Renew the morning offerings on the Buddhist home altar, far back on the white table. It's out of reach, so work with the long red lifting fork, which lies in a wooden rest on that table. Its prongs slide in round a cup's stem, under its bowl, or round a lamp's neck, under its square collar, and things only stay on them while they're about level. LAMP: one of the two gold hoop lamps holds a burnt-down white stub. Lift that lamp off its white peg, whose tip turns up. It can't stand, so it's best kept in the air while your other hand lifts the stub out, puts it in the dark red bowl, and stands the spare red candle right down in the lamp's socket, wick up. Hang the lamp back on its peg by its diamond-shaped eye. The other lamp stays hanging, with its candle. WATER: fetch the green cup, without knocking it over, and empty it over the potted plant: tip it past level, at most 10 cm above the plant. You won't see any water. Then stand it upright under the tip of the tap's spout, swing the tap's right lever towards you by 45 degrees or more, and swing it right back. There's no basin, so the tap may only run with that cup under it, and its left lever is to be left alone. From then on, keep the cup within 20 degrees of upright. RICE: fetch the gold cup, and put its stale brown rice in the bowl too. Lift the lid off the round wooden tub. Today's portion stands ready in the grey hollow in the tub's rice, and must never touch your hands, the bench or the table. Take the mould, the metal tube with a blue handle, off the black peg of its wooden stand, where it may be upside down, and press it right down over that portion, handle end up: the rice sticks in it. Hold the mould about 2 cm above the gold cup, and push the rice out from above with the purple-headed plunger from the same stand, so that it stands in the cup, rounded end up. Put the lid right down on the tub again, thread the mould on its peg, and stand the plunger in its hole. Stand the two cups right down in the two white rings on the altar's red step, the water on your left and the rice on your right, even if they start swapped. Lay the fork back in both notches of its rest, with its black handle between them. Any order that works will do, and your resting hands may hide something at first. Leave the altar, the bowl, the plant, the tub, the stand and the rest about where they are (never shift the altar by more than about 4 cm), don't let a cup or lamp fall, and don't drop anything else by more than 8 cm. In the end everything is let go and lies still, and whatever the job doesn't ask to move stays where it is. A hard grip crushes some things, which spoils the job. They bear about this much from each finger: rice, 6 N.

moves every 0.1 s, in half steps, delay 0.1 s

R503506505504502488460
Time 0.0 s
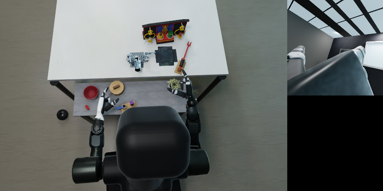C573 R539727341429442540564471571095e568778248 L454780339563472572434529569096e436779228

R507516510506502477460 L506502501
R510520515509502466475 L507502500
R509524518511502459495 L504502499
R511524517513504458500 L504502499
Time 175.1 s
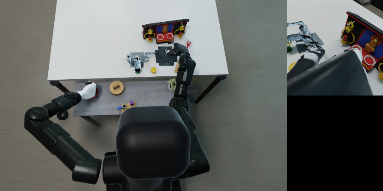C573 R534760405430549552553486584039e545747307 L412804349484590540597507523016e383713284

L502522496
L502516496
L502510496
L504506495
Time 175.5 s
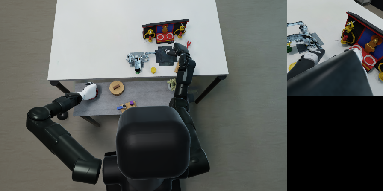C573 R534760405430549552553486584039e545747307 L412806349484590540597507523016e384714285

L502504496499504498528
L502504496499502498528
L499504498500500500514
hold
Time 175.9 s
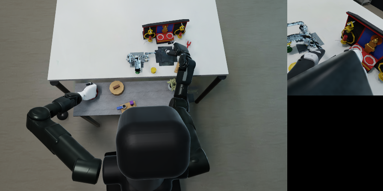C573 R534760405430549552553486584039e545747307 L413807348485590540597507521030e384715285

hold
hold
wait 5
R476498485498488494500 L500470500
R451494470498480489500 L499440498
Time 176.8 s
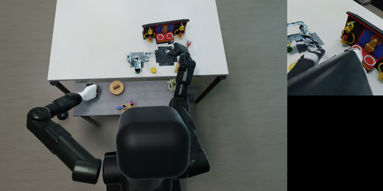C573 R533760404430551550551487585039e544747307 L414807348486590540598506521031e383713284

R460494479501484490500 L502448499
R455496475501484490500 L493444507
R447500466498478487500 L497444499
R448498467500478488500 L503448498
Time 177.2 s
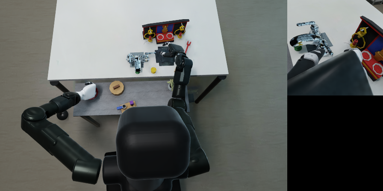C573 R523758398428556540537483591039e542748306 L414798346486591539598507520031e381708283

R448502467500478488500 L498466504
R443506463499476484500 L498486504
R448508467498478487500e501508494 L498494501
R445510467500478488500e503508493
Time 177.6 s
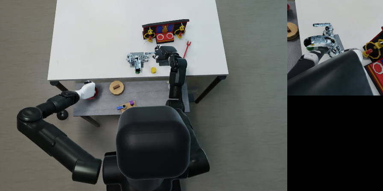C573 R511758392428563528520480596039e540749305 L413794347486590540598507520031e380705282

R453518464498478487500 L500496500
R461518470497482488500
R453520468497480488500
R443522463498476487500
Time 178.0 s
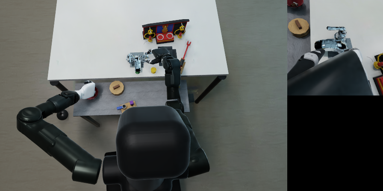C573 R503761386431570518505480598039e539750305 L414794347486591540598507520031e380704282

R444522465500478488500e498504497 Le504492507
R442522466498478487500e502500499 Le505492508
R448526467498478487500
R459520474498482489500
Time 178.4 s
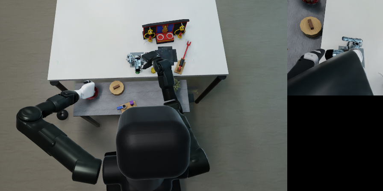C573 R491766379437577506487481597039e537750304 L413793347485591540598507521031e380703282

R453522471500480488500
R440526467501476487500
R440526467500476488500e495490508
R443530468498478489500e499486510
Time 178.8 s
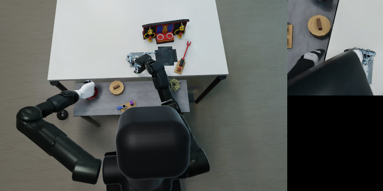C573 R480772372443582496469484594039e534749304 L413793347485590540597507521031e380703282

R453532476498482487500
R460534479498482487500
R448538472500478488500
R441540469500478488500e479482509
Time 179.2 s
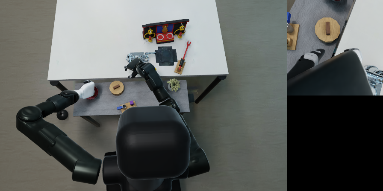C573 R472779367452587488456488589039e532747305 L413793347485590540597507521031e380703283

R442544466500478488500e479478511
R470522486500488493500
R476520492499492496500
R472528490501492494500
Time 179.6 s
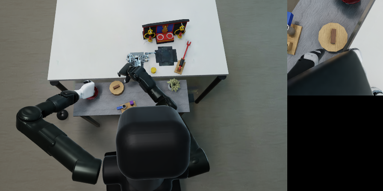C573 R464786363459590483446491584039e528745306 L413793347485590540597507521031e380703283

R467534483501490494500
R470526484501492497500e484486505
R478520488e492486505
R491514504
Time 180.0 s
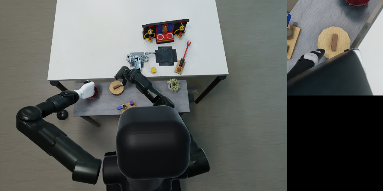C573 R458792358463591480440493580039e525743306 L413793347485590540597507521031e380703283

R496514505
R496516501
R491514497
R492514498
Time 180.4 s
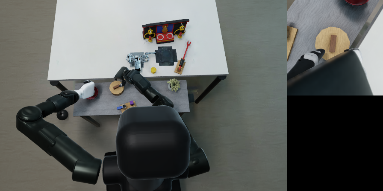C573 R458795359462591481442493581039e524742306 L413793347485590540597507521031e380703283

R491514497e493490504
R493510497e497488507
R501500504
R504496509
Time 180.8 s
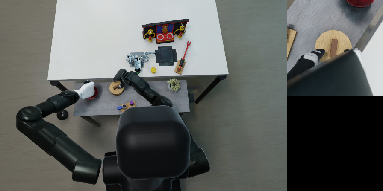C573 R456797358463591480441493580039e523742307 L413793347485590540597507521031e380703283

R504498507
R502500503
R502500503
hold
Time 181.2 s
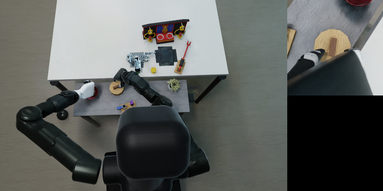C573 R456797358463591481441493580039e523741307 L413793347485590540597507521031e380703283

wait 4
R502512496
R502526492497498499500
R496532491
R490530488
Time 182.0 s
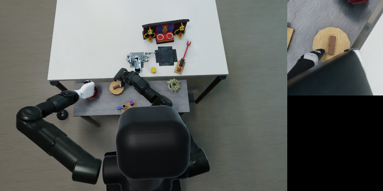C573 R458801359462591481442493582039e522741306 L413793347485590540597507521031e380703283

R477526484
R475526483
R481516486502494499479
R486504490502494499479
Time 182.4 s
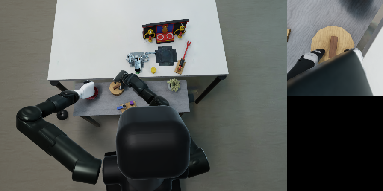C573 R455805358463591481442493581036e518740305 L413793347485590540597507521031e380703283

R490500492500496500490
R496500493
R497500495
R497500495
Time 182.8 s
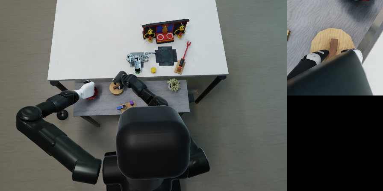C573 R454805357462591481441493581023e517740305 L413793347485590540597507521031e380703283

hold
R498500497500498500480
R499500498500500500480
R499500498500500500494
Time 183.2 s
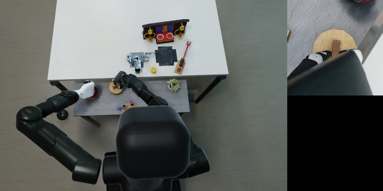C573 R454805357463591481441493580013e517740305 L413793347485590540597507521031e380703283

R497500499500500500494
R500500500500500500494
R503486501498502501494
R506470501
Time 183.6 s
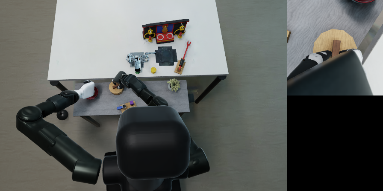C573 R454804356463591480440493580013e518740305 L413793347485590540597507521031e380703283

R505462504
R509464506e531494518
R509478506e521490515
R512488514
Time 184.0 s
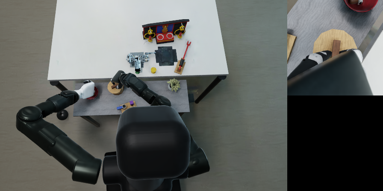C573 R453799355462590479440494580013e521741306 L413793347485590540597507521031e380703283

R509494513
R504498507
R503498505
R503498505
R503498505
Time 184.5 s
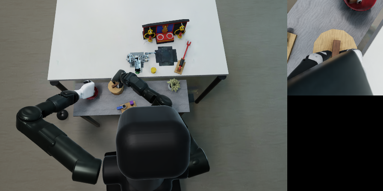C573 R454798356462590480440493580013e523741307 L413793347485590540597507521031e380703283

hold
hold
hold
hold
R514478500498502501494 L509500496497490492515
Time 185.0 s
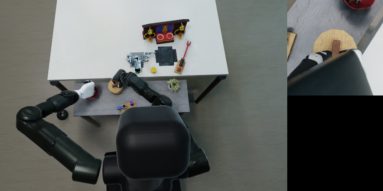C573 R454798356462590480441493580013e524740308 L413793347485590540597507521031e380703282

R529456500 L520500490496482483515
R544444505499502503494 L522500486494480480509
R555444507 L520504482492480481500
R559452509501504502494 L513504484492480484500
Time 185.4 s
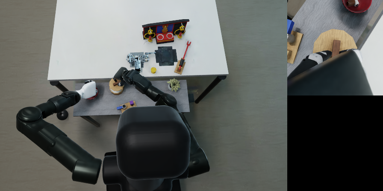C573 R460787356461590479441493581013e531741310 L418793345492593535594495533043e380704282

R561454510 L518504484494480483500
R568458508 L519504485492480481500
R568460508 L518504484492480484500
R570472509501500497494e570480516 L518504481492478481500
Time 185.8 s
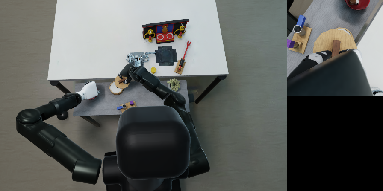C573 R470777357460590480442492581013e542740312 L422793343500596530588486546043e379706280

R575480508501496494494e573476517 L526504478491474475500
R558488515 L526508474488472474500
R531490515 L526508474488472474500
R506498501 L527506473488472474500
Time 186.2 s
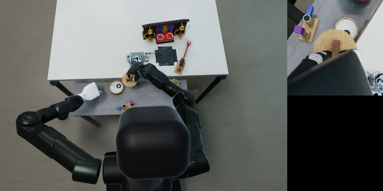C573 R480775359462590480443494582013e551738314 L428793339513596524574474562043e377709277

R498498497 L527506473488472474500
R497500495e513484508 L530506473489472472500e492538469
R497500495e514480510 L531508475489472472500e493544467
R503492508 L531510470487472473500
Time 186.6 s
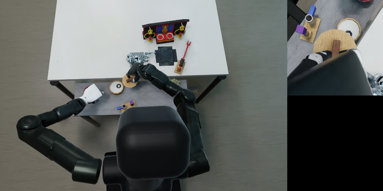C573 R479776357463590478440495580013e552736314 L434792336527594522555466577043e376714273

R504494507 L531512468487472473500
R501504497 L534508471487472473500
R499506496 L534508471487472473500
L535506473489472472500e500558457
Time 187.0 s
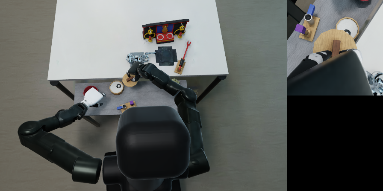C573 R480775358463591480441494580013e552735315 L439793331539590521531466589043e376721268

Re509486506 L534508471489472472500e503564450
Re509486506 L532514465486472471500
R503494505 L531514463484472472500
R501496504 L533512466485470469500
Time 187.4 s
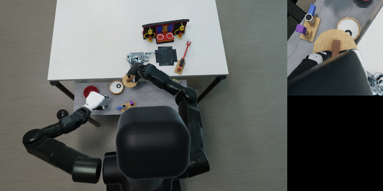C573 R480775358463590479441494580013e553734315 L445792328551583524509468594043e378735258

R498502497 L532514465485468467500
R498504497 L533516462485468469500e584628388
L532514465485468469500e602620393
L537512466487466465500
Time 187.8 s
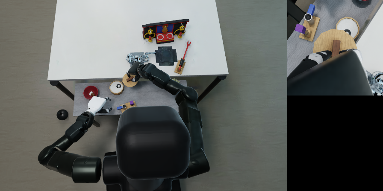C573 R479775358463591479441494580013e553734316 L450794323560575529484476596043e391756241

L537510466488468467500
L536512474488474474500
Re508490505 L532516484489478479500
Re508490505 L528518496494488487500
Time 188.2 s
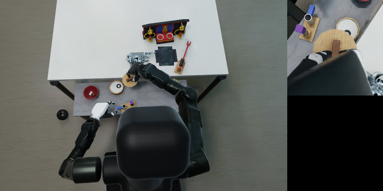C573 R479776357463590479440494580013e553733316 L457795319567566535465487593043e408770229

R503496505 L521518503498494494500
R502496503 L515516505e552520492
L511514502e557522492
R501504497 L516514502
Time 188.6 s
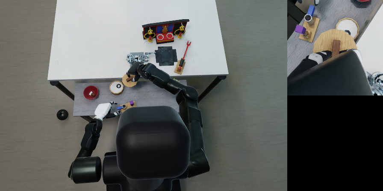C573 R479775358463590479441494580013e554732316 L460797320567564537462487592043e417774227

L513514501
L509514503e546514497
L509512503e553514497
L510508501
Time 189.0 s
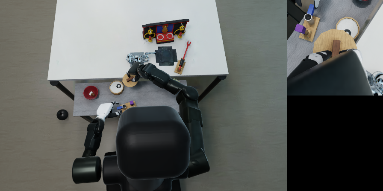C573 R480776358463591479441494580013e554732316 L462799321567564537462487592043e424777227

L503506498
L498504497
L495506496
L498504497
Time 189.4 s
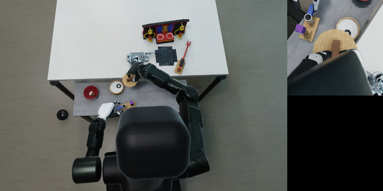C573 R479776358463591479441494580013e554732316 L463800321568563537462488592043e428778226

hold
hold
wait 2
L510512505
L522522512
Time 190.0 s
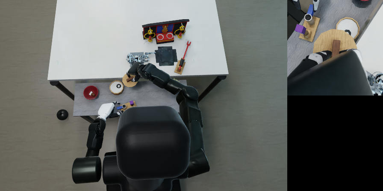C573 R479776358463591479441494580013e554732316 L463801321567565536462489592043e430778226

L530530516e558512508
L539528515501498497500e569512507
L529514512499496496485
L514502507501498497485
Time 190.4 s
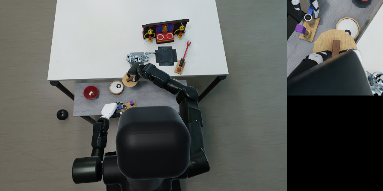C573 R479776358463591479441494580013e554732316 L468806323567564537461489591043e436779227

L504500502501500497494
L501498502
hold
L502498503
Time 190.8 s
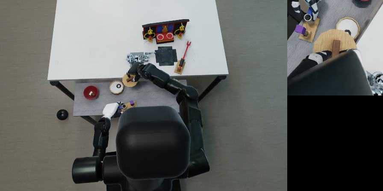C573 R479776358463591479441494580013e554732316 L469807323567564536461490591035e438779227

L502498503500500500468
L501498502500500500468
L501498502500500500482
L501498502500500500482
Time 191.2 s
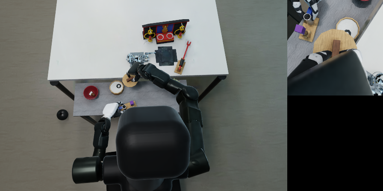C573 R479776358463591479441494580013e554732316 L469807323567564537460489591025e438779227

L500500500500500500482
L497488499
L494476502
L494468502e523502506
L493466504e532504505
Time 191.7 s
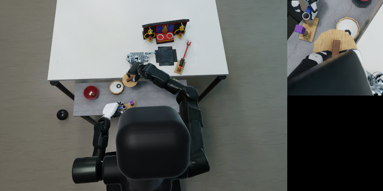C573 R479776358463591479441494580013e554732316 L468804322567565535462490592025e438779228

L495466503
L499464503
L499456503
L498448504e529502519
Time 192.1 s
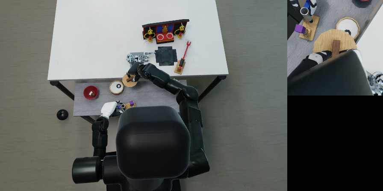C573 R479776358463591479441494580013e554732316 L467798322567565535462491592025e441780229

L499462506e530502514
L502482506
hold
hold
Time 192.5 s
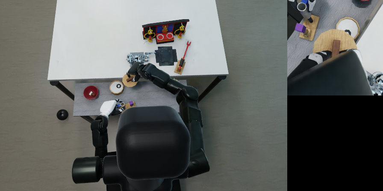C573 R479776358463591479441494580013e554732316 L467793323567564536461490591025e444780231

hold
hold
hold
hold
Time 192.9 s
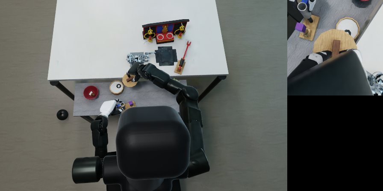C573 R479776358463591479441494580013e554732316 L467793323567564536461490591025e444780232

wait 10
L491500527500498500490
L481500555
L475496576500496500490
L477490582
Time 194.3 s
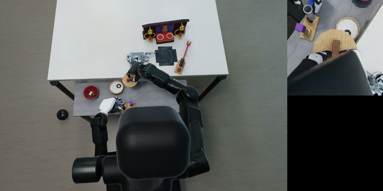C573 R479776358463591479441494580013e554732316 L465794330567565537460490591025e443780238

L478490579
L478490579e493488574
L476490580e495486573
L479488578503498498490
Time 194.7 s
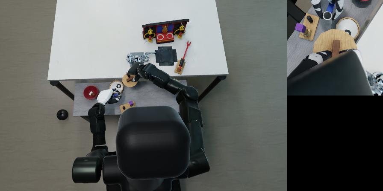C573 R479776358463591479441494580013e554732316 L460794344566565537459491591025e441778251

L482488571
L483490561
L485492550503498501490
L490502533
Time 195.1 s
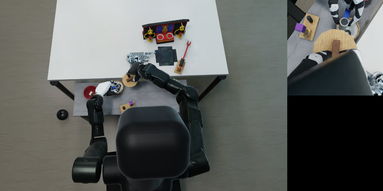C573 R479776358463591479441494580013e554732316 L457793355566564538458490590025e439776260

L495514518
L494520509
L498516508
L503512508
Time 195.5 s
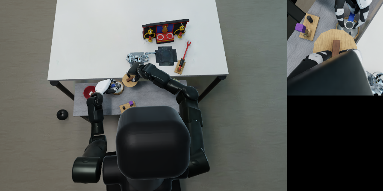C573 R479776358463591479441494580013e554732316 L457796357566564539457490590025e439775262

L505512508
L507510507
L507512507
L506506506
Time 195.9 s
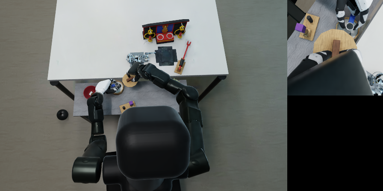C573 R479776358463591479441494580013e554732316 L456799358566564539457490590025e439775262

L503502505
L502498503
L502498503
L502498503
L502498503
hold
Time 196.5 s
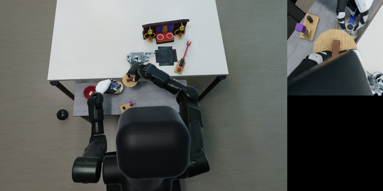C573 R479776358463591479441494580013e554732316 L456799359566564539457490589025e439775262

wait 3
L501504502
L504506502
L505508504
L506508506
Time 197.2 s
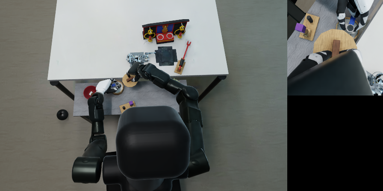C573 R479776358463591479441494580013e554732316 L457800359566564540457489589025e439775263

L504510507
L503510505
L500512500
L498512497498500501490
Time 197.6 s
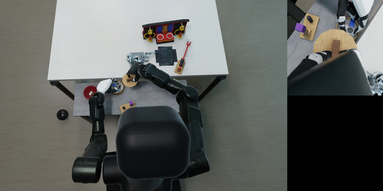C573 R479776358463591479441494580013e554732316 L458801360566564540457489589025e439774263

L498512497
L498510497
L498506497
L498506497
